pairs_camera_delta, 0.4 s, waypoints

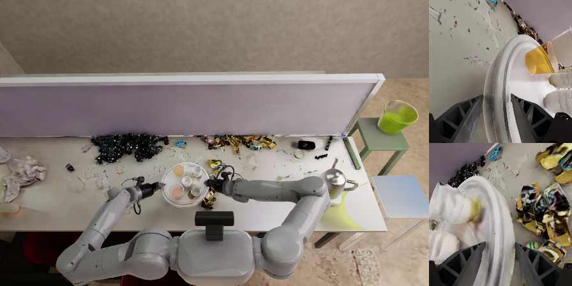R -35 213 1328, -64 1 77, 72 36 59, 34. L -268 228 1321, 59 -7 80, 70 -46 -55, 33. Camera 1333, -2 -57 -82

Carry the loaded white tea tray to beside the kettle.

R: position x=+160 y=+12 z=-14 rotation rx=-0.1 ry=+4.1 rz=+6.4 grip=-34 | L: position x=+165 y=-14 z=+5 rotation rx=-0.3 ry=+4.9 rz=+6.8 grip=-33
